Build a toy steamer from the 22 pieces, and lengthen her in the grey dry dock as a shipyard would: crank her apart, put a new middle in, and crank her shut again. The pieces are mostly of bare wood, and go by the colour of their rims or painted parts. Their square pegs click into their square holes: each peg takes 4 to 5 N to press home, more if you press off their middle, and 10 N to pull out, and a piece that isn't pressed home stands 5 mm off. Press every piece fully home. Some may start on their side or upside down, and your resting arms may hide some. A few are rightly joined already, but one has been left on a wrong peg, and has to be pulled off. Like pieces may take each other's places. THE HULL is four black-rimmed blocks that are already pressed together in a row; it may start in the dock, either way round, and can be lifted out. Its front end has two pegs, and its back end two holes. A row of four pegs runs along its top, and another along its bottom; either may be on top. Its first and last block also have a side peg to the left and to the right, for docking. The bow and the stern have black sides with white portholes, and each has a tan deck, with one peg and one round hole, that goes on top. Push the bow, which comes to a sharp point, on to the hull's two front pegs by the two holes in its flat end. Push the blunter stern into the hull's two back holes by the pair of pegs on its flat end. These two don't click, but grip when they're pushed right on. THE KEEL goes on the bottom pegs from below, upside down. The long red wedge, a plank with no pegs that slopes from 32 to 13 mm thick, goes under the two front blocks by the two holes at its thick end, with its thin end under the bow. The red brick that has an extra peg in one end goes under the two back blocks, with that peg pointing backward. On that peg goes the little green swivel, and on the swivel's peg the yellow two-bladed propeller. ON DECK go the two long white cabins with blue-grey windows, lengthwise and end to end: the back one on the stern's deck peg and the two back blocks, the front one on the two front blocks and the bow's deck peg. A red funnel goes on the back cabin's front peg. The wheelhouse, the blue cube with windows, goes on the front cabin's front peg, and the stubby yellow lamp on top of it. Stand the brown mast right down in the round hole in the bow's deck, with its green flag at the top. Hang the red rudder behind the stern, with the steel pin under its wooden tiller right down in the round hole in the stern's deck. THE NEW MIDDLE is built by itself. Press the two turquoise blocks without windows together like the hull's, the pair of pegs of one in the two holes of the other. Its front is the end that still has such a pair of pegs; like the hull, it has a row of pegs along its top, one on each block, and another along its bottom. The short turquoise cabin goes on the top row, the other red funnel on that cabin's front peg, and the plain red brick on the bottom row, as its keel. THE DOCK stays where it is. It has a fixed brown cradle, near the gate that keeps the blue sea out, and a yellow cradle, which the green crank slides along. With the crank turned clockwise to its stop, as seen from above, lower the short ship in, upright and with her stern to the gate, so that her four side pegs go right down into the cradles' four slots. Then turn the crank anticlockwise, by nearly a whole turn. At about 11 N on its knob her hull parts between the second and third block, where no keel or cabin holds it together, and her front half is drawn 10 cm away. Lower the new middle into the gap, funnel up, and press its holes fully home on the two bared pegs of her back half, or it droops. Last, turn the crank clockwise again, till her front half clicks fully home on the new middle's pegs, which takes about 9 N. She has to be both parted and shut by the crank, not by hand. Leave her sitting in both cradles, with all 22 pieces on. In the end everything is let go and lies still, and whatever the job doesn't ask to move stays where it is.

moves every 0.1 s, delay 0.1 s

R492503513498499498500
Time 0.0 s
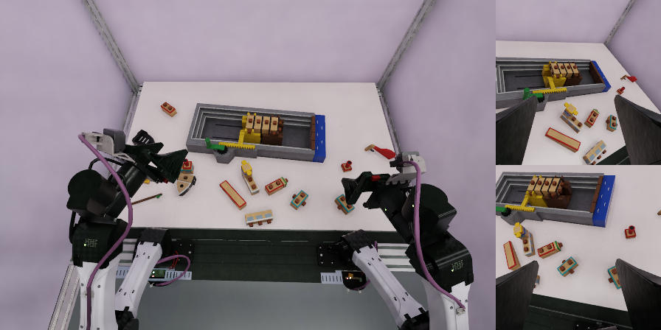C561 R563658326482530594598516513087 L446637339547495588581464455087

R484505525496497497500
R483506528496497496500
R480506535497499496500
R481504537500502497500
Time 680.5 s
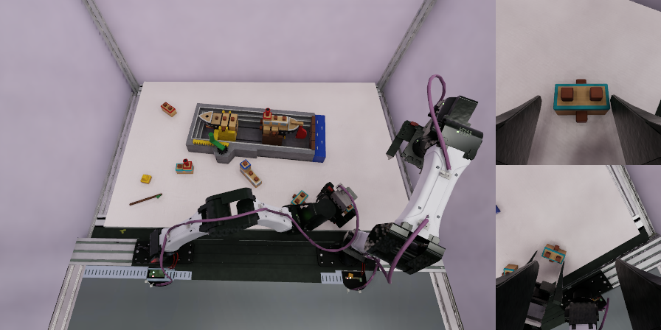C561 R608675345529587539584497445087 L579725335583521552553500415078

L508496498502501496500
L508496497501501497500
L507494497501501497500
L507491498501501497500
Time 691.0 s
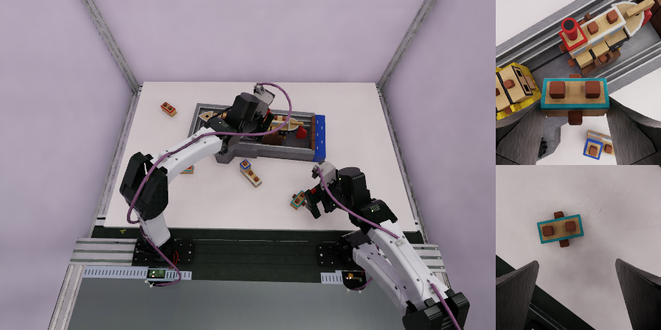C561 R545717335456568558579499561087 L501691395542556572582511443063

R483509501504490502500 L496485499
R484511500503490501500 L498492499
R486510499502490501500
R488509500502492501500 L500507500
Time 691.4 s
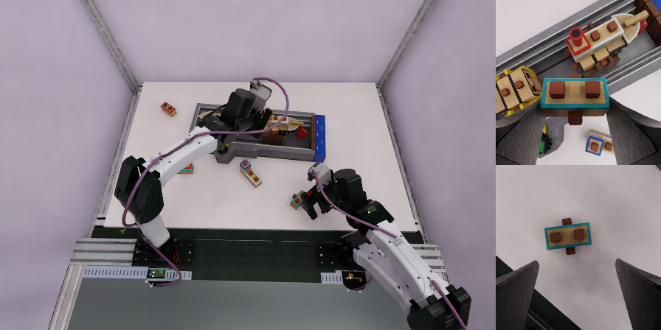C561 R542718335452566558575497566087 L500686395544552573582511444063

R488509499502492501500 L500507500
R487510498502491501500 L500507500
R489509498502492500500 L500507500
R492507499501494500500 L500507500
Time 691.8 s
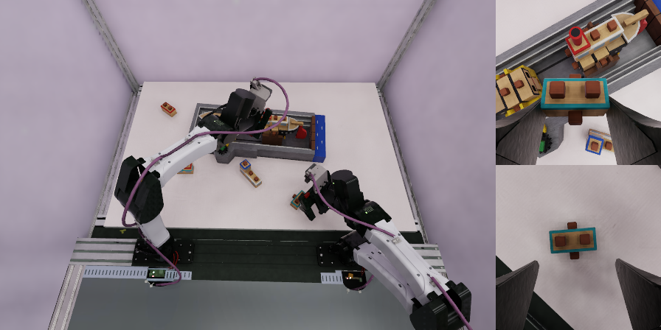C561 R540720335449565556572497569087 L500686395544552573582511444063

R494506499501495500500 L500506500
R495505500500496500500 L500506500
R496506499500496500500 L500506500
R496506499500496500500 L501506500
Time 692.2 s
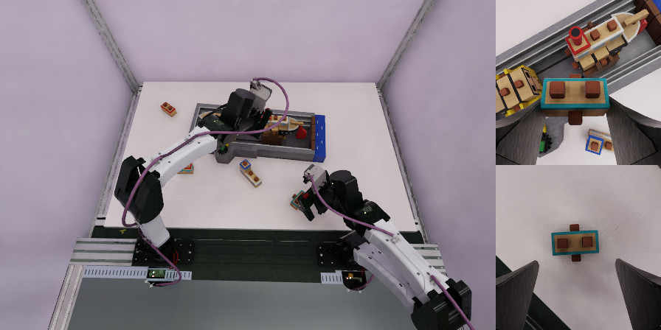C561 R539720335449565556572496570087 L500686395544552573582511444063

R496505499500496500500 L500506500
R496505499500496501500 L500506500
R496505499500496501500 L500506500
R496505499500496501500 L500506500
R495505498500496500500 L500506500
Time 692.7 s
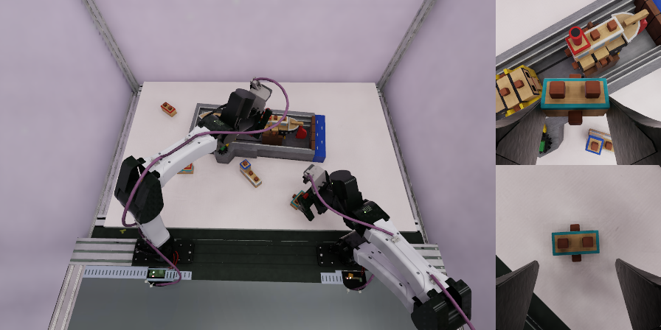C561 R539720335448565556571496570087 L500686395544552573582511444063

R496505498500496500500 L501506500
R497505498500497500500 L500506500
R497505499 L500506500
R497505499 L500506500
R497504499 L500506500
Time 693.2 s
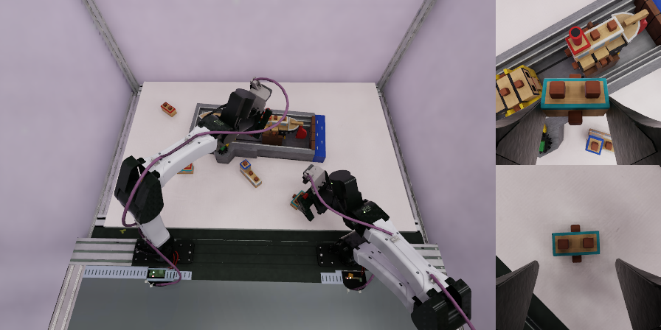C561 R539720335448565556571496570087 L500686395544552573582511444063

R498504499 L500506500
R498504498 L500506500
R498504498 L500506500
R497504498 L500506500
R498504498 L500506500
R498504498 L500505500
R498504498 L500505500
R495512501 L500505500
R492519505 L500505500
R490525507 L500505500
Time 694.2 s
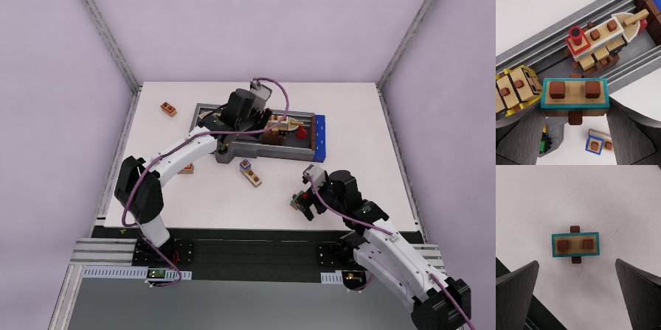C561 R538722336448565556571496571087 L500686395544552573582511444063

R490523508 L500505500
R490516510502499501500 L500505500
R491508510504500502500 L500505500
R492505509504500502500 L500504500
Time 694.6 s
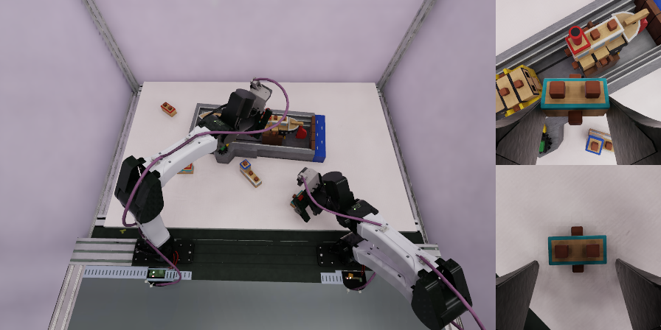C561 R536729337448567553569497572087 L500686395543553573582511444063

R494506507503501502500 L500503500
R495508506
R495509505
R495508505
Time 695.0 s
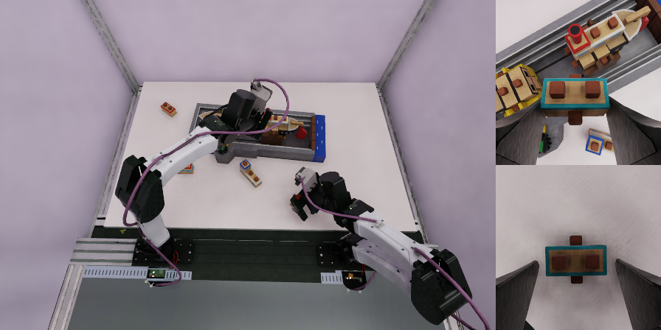C561 R535731338447566554569496572087 L500687395543554573582511444063

R496508504
R497505503
R498504502
R498501501
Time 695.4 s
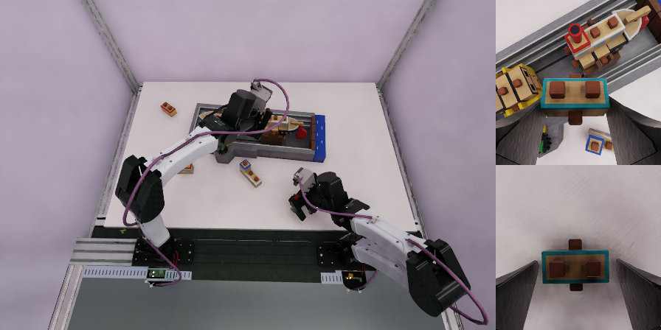C561 R535733339448566554569497572087 L500687395543554573582511444063

R498502500
R499503499
R499503499
R500504499
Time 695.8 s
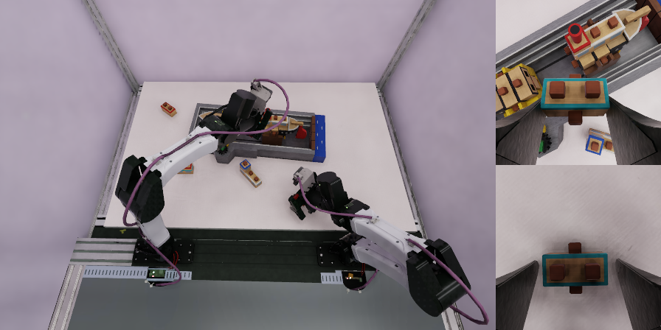C561 R534732340447565554569496572087 L500687395543554573582511444063

R500504499
R500504498
R500504498
R500504498
R500503498
R500503498
R500504498
R500504498
R500504498
R500504498
R500504498
R500503499
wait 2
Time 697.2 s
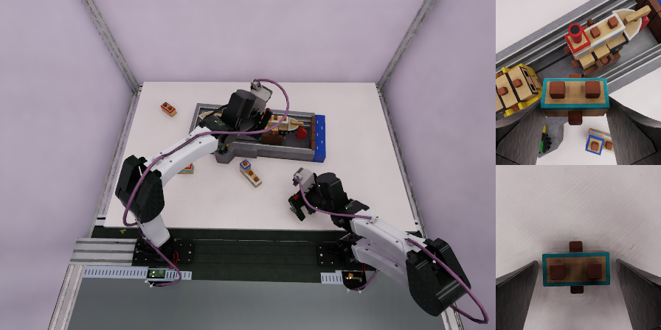C561 R534733339447566554570497572087 L500687395543554573582511444063

hold
hold
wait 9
R500500500500500500460
R500500500500500500460
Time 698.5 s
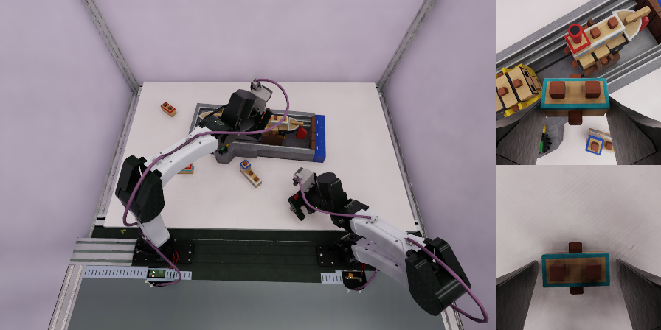C561 R534733339447566554570497572075 L500687395543553573582511444063

R500500500500500500460
R500500499500500500460
R500500499500500500460
R500500499500500500460
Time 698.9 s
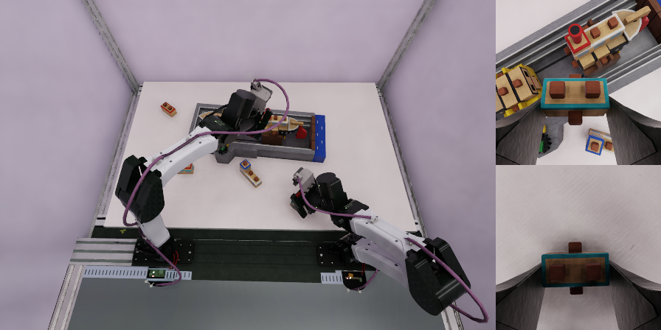C561 R534733339448566554570497572063 L500687395543553573582511444063

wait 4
R500493500
R500487500
R500476500
R499465501
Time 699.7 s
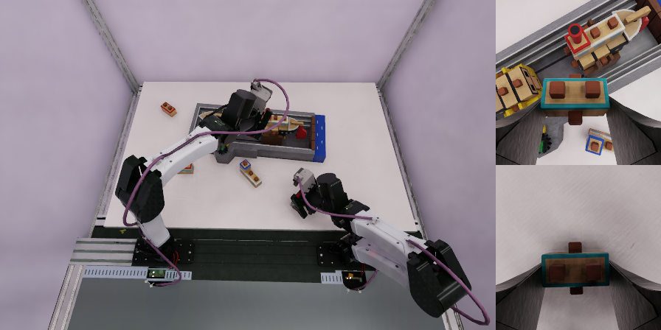C561 R535733338448566554570497572063 L500687395543553573582511444063

R498461504
R498464504
R500479500 L502500485500505502490
R501490498 L504501470500511503490
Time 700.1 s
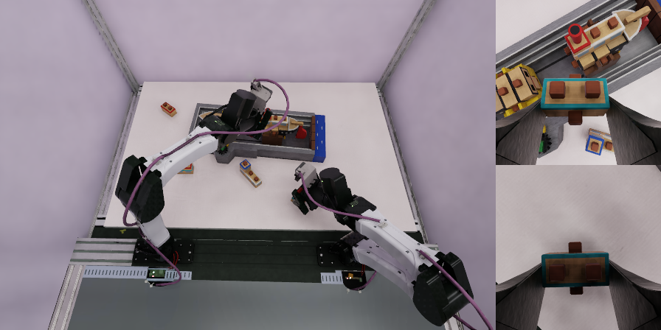C561 R534724339447564555570496572063 L500688395543554573582511443063

R501492499 L503500470500511502490
R499490502 L505492462501514501490
R498488503 L507485458503517500490
R498487505 L507488455503518501490
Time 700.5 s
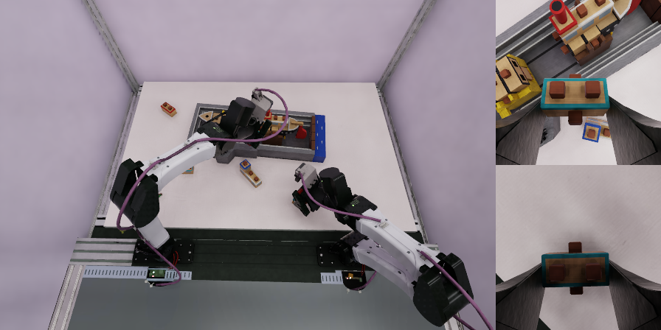C561 R535725338448567553570497572063 L500691386548557567576513436063

R497487505 L508491451503521502490
R497487505 L508492450503522502490
R497487505 L506495455502520502490
R497487505 L506496453502522502490
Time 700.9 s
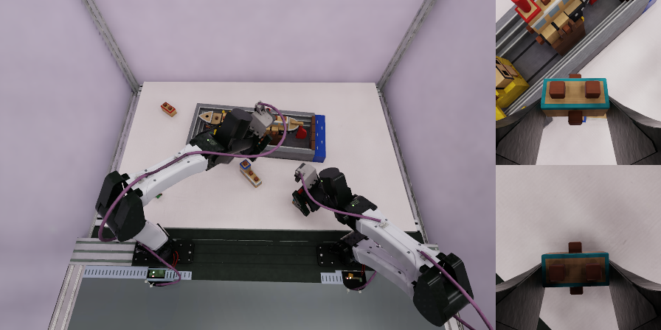C561 R535725338448567553570497572063 L502690372558557558562515423063

R497487505 L506497452502523502490
R497487505 L505499458501520502490
R497488505 L506500455502522502490
R498491504 L508500453502524502490
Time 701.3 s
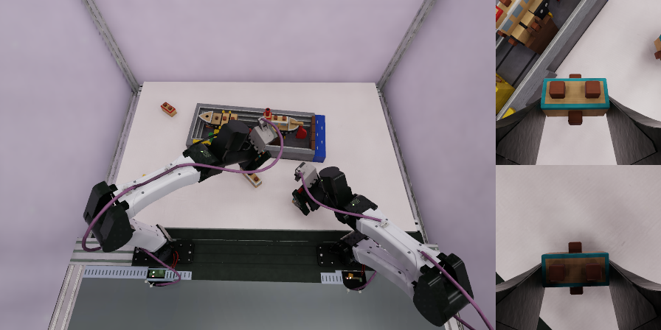C561 R534722339448566554570497572063 L504690360568556548547517414063

R500497501 L506501461501520502490
L509500459502522502490
L511500458502524502490
L514503452502528502490
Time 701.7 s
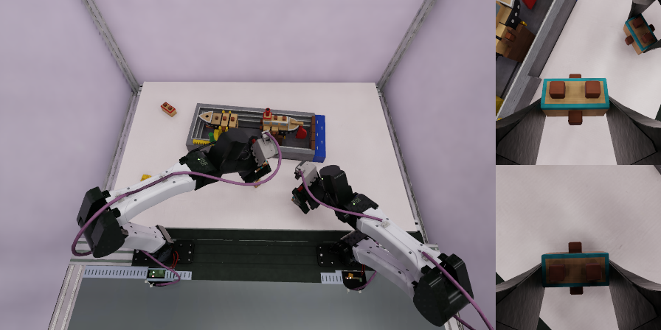C561 R534722339448566554570497572063 L507690350575556536530519407063

L517503448503530501490
L518502450503530501490
L519502451503530500490
L518500456503527499490
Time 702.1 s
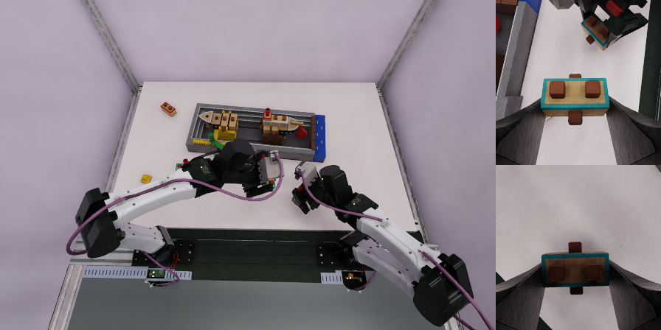C561 R534722339448566554570497572063 L513692336581556516504522403063

L517501460502525499490
L513502469501519499490
L511503476501515500490
L507503484500510500490
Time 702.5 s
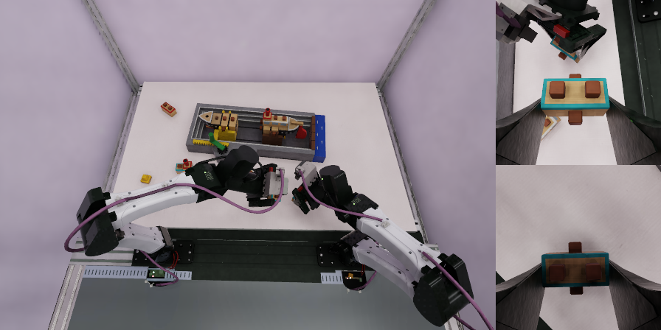C561 R534722339448566554570497572063 L516691327584554503487525404063

L505503489500507500490
L504502492499506500490
L503501493499505500490
L503502493499504500490
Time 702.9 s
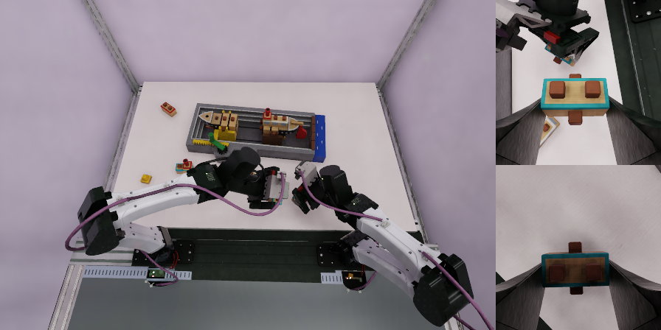C561 R534722339448566554570497572063 L517692325584554500484525405063

L502502493499504500490
R499499500 L502502494499504500490
R500499500 L502502494499504501490
R499488497501499500490 L502502494499503501490
R499478495502497501490 L502502494499503501490
R499465491503496502490 L502502494499503501490
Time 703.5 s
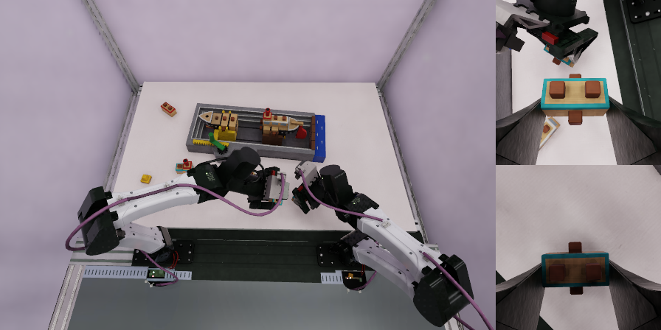C561 R534719339447565555570496572063 L517691325584554500484526405063

R499460489503494501490 L502502494499503501490
R500461484501493500490 L502502494499503501490
R500479485498494499490 L502502494499503501490
R501481483498494498490 L502502494499503501490
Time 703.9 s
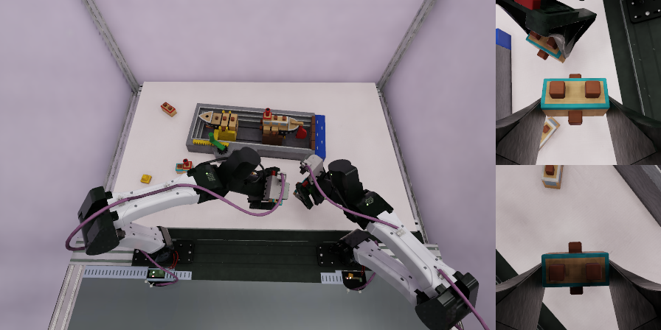C561 R533703338442558558567494574063 L517692325584554500483525405063

R501480482498493498490 L501501495
R500469482500492499490 L500499497
R499472487501493500490 L499498498
R499473486501492500490 L499498499
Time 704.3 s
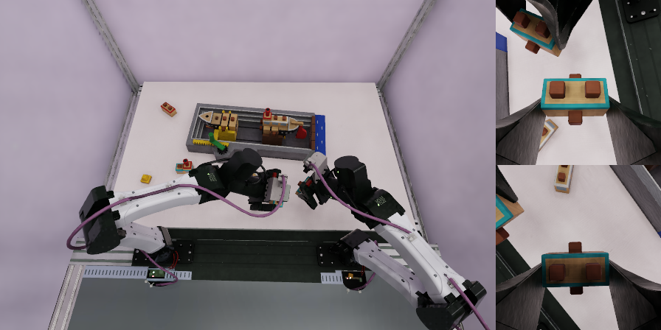C561 R533692335439556556564493576063 L518692324584555498481525405063

R499475484500492499490
R499467483501491500490
R498474487500493500490
R497475486501491500490
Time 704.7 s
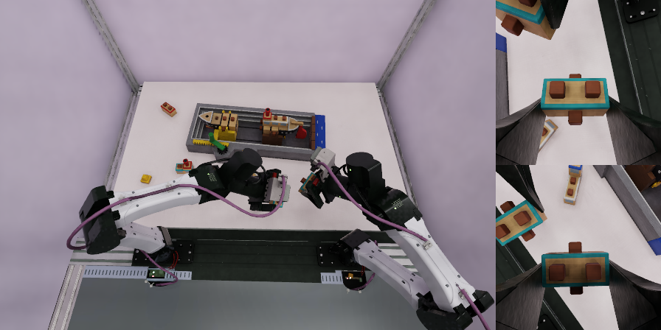C561 R533679331434551556560491579063 L518693324584555497481525405063

R496477486500491499490
R495471484501489500490 L500497500
R495476488501491500490 L501497501
R492477487503488501490 L501496501
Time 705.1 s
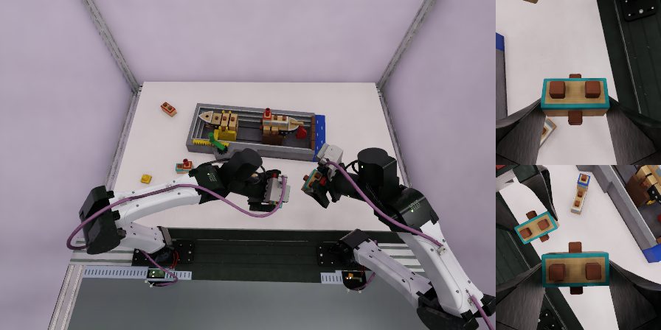C561 R533668327430547553555488583063 L517693323583556497480524405063

R489478485504486502490 L501496501
R488480486504486502490 L501496501
R481487486507483504490 L501496501
R475497486509481505490 L501496501
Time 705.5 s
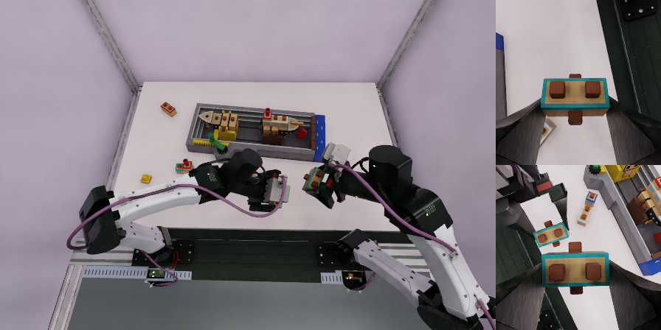C561 R531660323423541548546485587063 L517693323583556497480524405063

R469513486511480505490 L501496501
R467524489513481507490 L501496501
R474522497510487505490 L501496501
R478520503509491505490 L501496501
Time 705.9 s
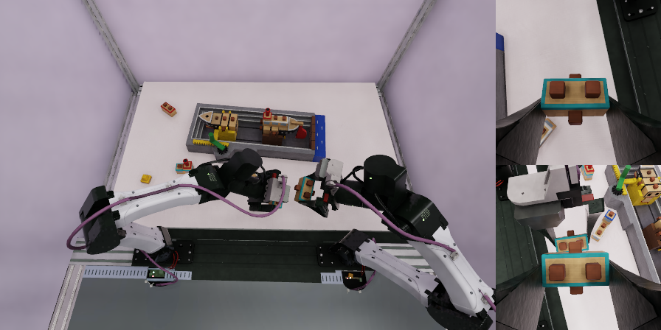C561 R523666316413535534528480594063 L517693323583555497480524405063

R480515506509494506490 L501497501
R480518504508494505490
R483520504506495503490
R486515508505497503490
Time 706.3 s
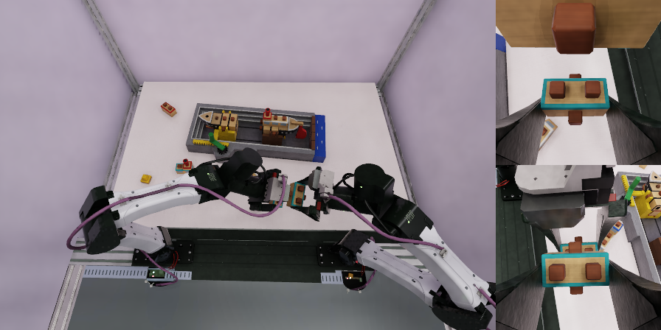C561 R519670315409530530523476594063 L518692323583555497480524405063

R489515510504499502490
R490515509504500502490
R491513506503499501490
R492512507
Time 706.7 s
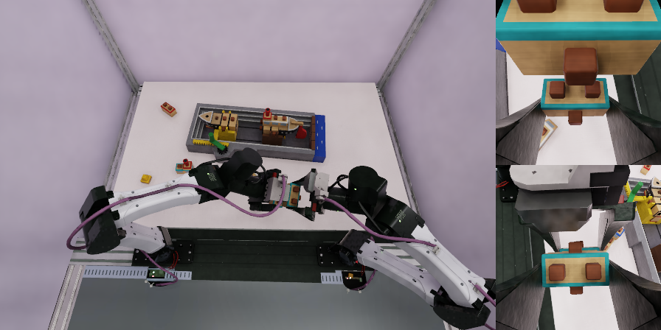C561 R517672316408527530523474594063 L518692323583555497480524405063

R493513508
R493516508
R494517507
R495515507
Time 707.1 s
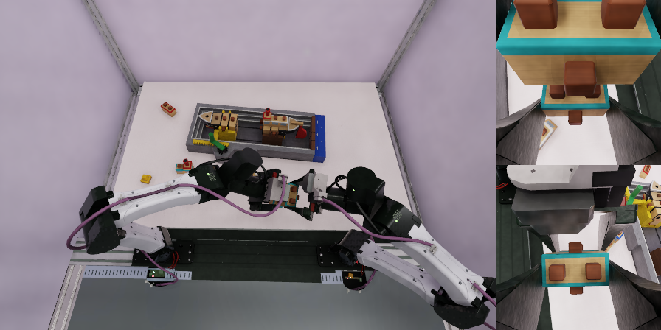C561 R516673317408526530523474594063 L518692323583555497480525405063

R495513506
R495512506
R496513505
R496513505
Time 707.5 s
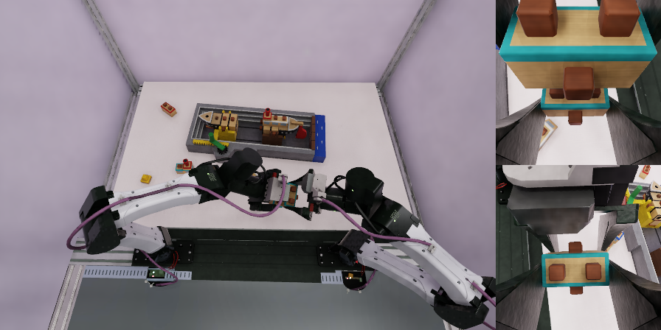C561 R516673317408526530523473594063 L518692323583555497480525405063

R496513505
R496513505
R496513505
R496514505
R496514505
R497512504
R497508504
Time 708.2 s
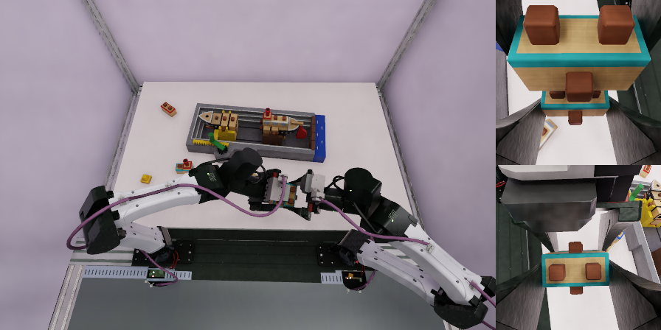C561 R516675318408526530523473594063 L518692323583555497480525405063

R497507504
R498507504
R498508504
R498508504
R498508503
R497508503
R498508503
R498508504
R498508504
R498508504
R498508503
R498508504
R498508504
R498508504
R497508503
R498508503
R498508504
R498508504
R498508504
R498508504
R498508504
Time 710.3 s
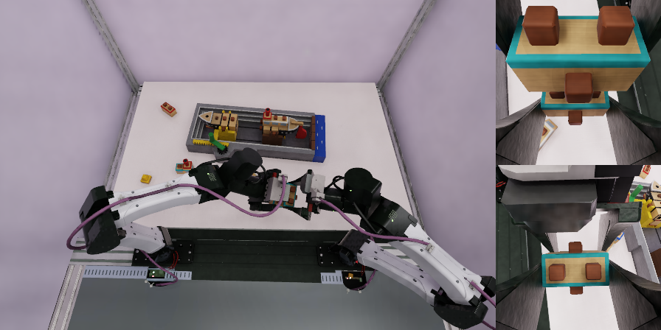C561 R516675318408526530523473593063 L518692323583555497480525405063

R498507503
R498506503
R498506502
R498506503
R498506503
R499506503
R499507503
R499507503
R498507502
R498506502
R499506503
R499506503
R499506503
R498506502
R498506502
R499506502
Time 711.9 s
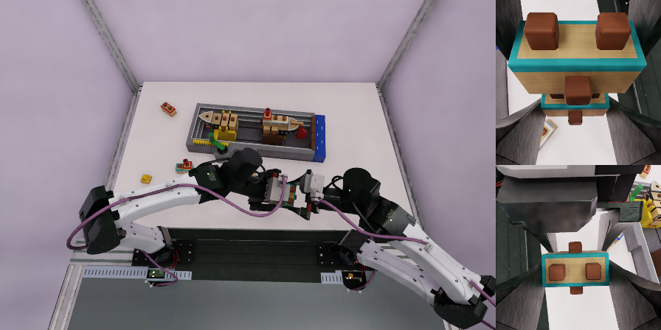C561 R515676318408526530523473593063 L518692323583555497480525405063

R499504502
R499504502
R499504502
R499504502
R499504502
R499504502
R499504502
R499504502
R500504502
R500502501
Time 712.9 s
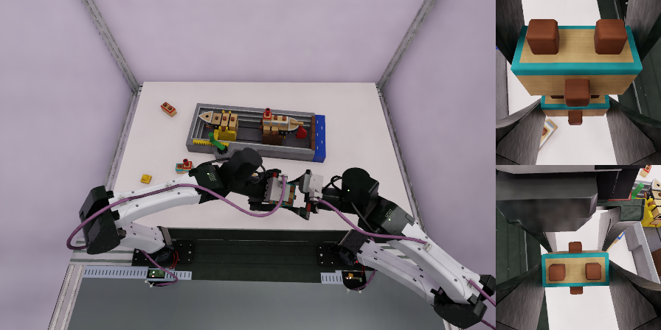C561 R515676318408527530523473593063 L518692323583555497480525405063

hold
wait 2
R499505502502500502490
R497510504503500503490
R498509504503500503490
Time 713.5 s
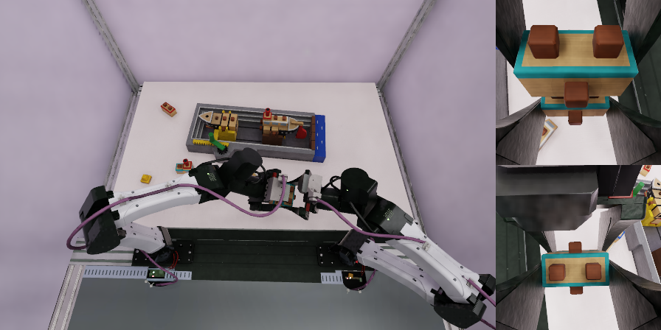C561 R515679319408527530523472593063 L518692323583555497480525405063

R499501502503500503490
R499491501503499504490
R500492500502499503490
R501495499
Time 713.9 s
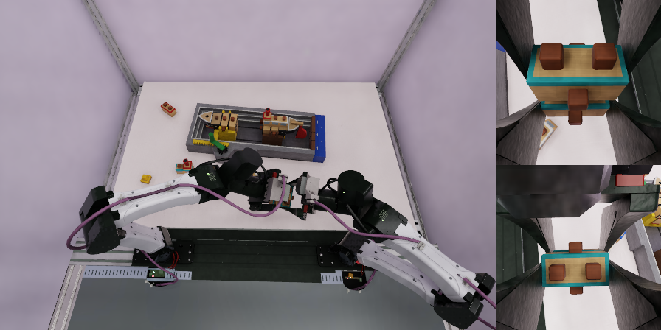C561 R514680320408525531523471593063 L518692323583555497480524405063

R501496498
R501496498
R501496498
R501496498
R500496498
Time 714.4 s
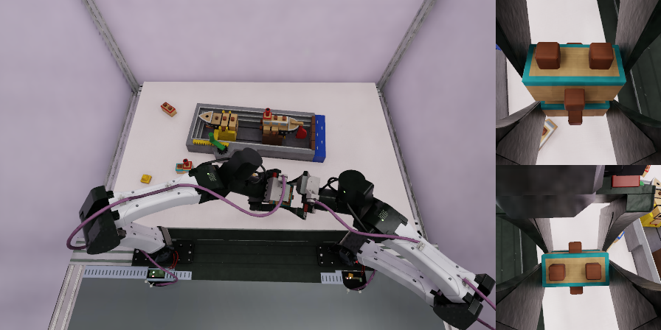C561 R514680320408525531523471593063 L518692323583555497480525405063

R500496497
R500496498
R500496498
R500497498
R500496498
R500496498
R501497498
R501497498
R500497498
R500497498
R500497498
R501497498
R501497498
R500497498
R500497498
R498503500499500499490
R496510503497500497490
R496511503496500496490
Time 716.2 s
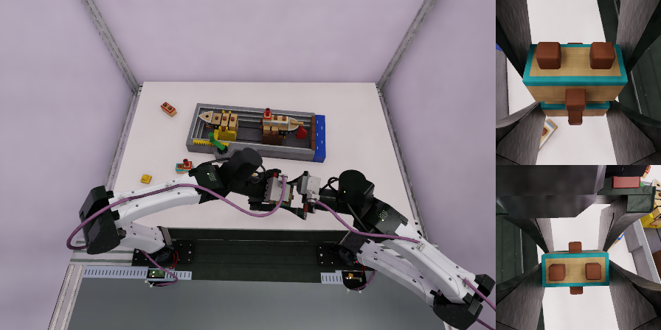C561 R514680320408525530523471593063 L518692323583555497481525405063

R497511504496500496490
R498508502497500497490
R500506501
R499506500
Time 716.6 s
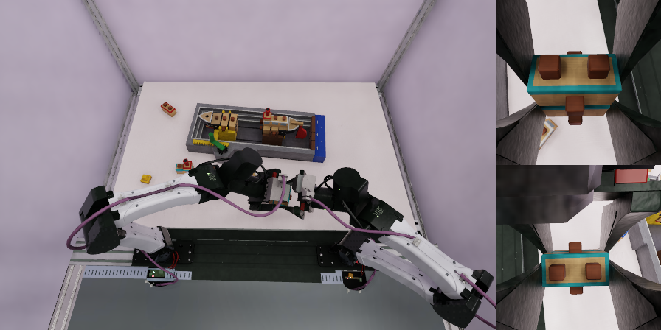C561 R513682321409528529522473594063 L517692324583555497481524405063

R500506501
R499507501498500498490
R499508501497500497490
R499508501497500497490
R499508500497500497490
R500507500498500498490 L502498499
R501506500498500498490 L502498499
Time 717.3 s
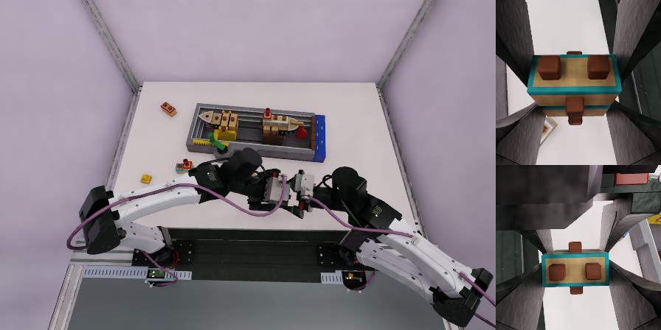C561 R513683321409528529522474594063 L517693324583556498481524405063

R501506500498501498490 L502498499
R500506499498500498490 L502498499
R501506499498500498490 L502498499
R501506501498501498490 L502498499
R501506500498501498490 L502498499
R501506500498500498490 L502498499
R501506500498500498490 L502498499
R501506500498501498490 L502498499
R500506500498500498490 L502498499
R501506500 L502498499
R501506501498501498490 L502498499
R500506500 L502498499
R505524497494501494490 L514470497504504488490
R510541495490502491490 L526443496508507477490
R515558491485502485490 L533419492511510469490
R514556490485502485490 L532420492511510469490
R514555489484502484490 L530423492510510471490
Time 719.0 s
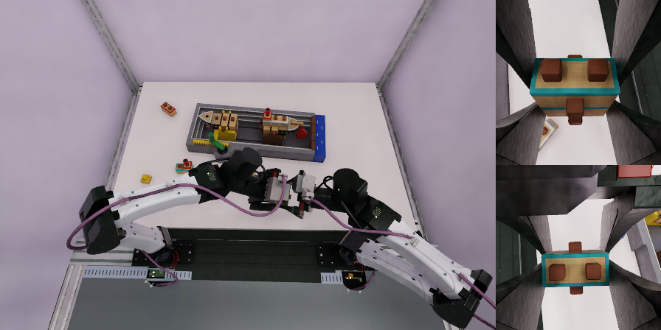C561 R513683322408526530522472593063 L518692324584555498481525405063

R514554489484502484490 L529424493510509471490
R514554490484502484490 L529424493510509471490
R514554490483502484490 L529424493510509471490
R514554489483501484490 L529424493510509471490
R513554489483501484490 L529424493510509471490
R513554489483502484490 L529424493510509471490
R513554489483502484490 L529424493510509471490
R513555489483502484490 L529425493510509471490
R514554489483502484490 L529425493510509471490
R514554490483502484490 L529425493510509471490
R514554490483502484490 L529425493510509471490
R513554489483501484490 L529425493510509471490
R500500500500500500490 L500500500500500500490
hold
L501498500
L501497500
L501497499
R500500500 L501498499
L501498499
L501497500
L501497500
L501498499
L501498499
L501497499
L501497500
L501497500
L501498499
L501498500
L501498500
L501497499
L501497499
L501497499
L501498500
L501498499
L501498499
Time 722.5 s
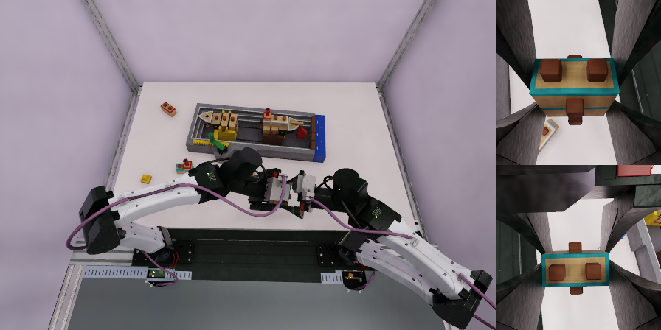C561 R513683322408526530522472593063 L518692324584555498481525405063

L501498499
L501499500
L500500500
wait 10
L498499500500500500504
L496498500
L489493500500500500514
